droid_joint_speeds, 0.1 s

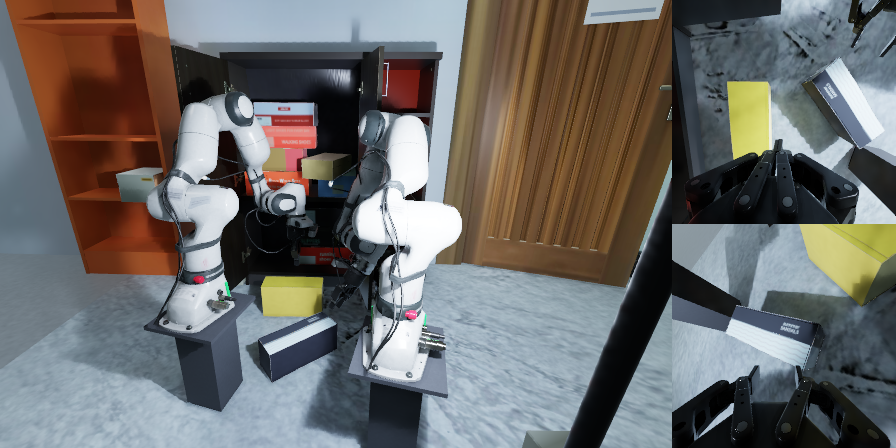R joints 8 40 20 -141 72 159 -116, 275 -50 215, -29 46 -84, 86 -25 -44, 56. L joints 15 27 -26 -140 23 157 45, 424 173 301, -11 -3 -99, -97 -23 12, 1. Camera -730 -333 921, 91 26 -33, 27 -96 1

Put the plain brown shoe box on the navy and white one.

[0.25, -0.19, -0.04, 0.07, -0.26, 0.23, 0.30, 0.37, 0.27, -0.23, -0.20, 0.03, -0.11, -0.08, 0.37, 1.00]
